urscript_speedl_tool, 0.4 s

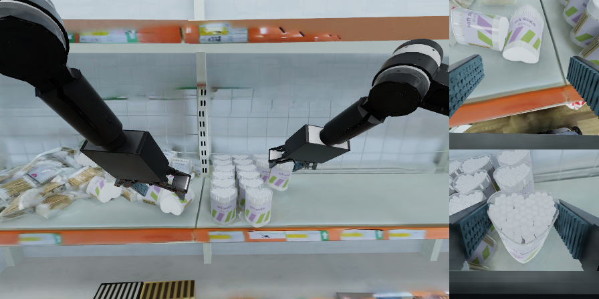R 164 224 561, -17 60 78, 98 19 7, 58. L -134 236 425, 11 76 63, 98 0 -18, 81. Base. Camera 318, 0 30 95, 100 0 0

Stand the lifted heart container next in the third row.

speedl(in_tool([0.001, -0.023, 0.070, -0.19, 0.06, -0.44]), a=5) # right
rq_move(93) # right
speedl(in_tool([0.000, 0.000, 0.000, 0.00, 0.00, 0.00]), a=5) # left
rq_move(6) # left
set_base([0.000, 0.000, 0.005])
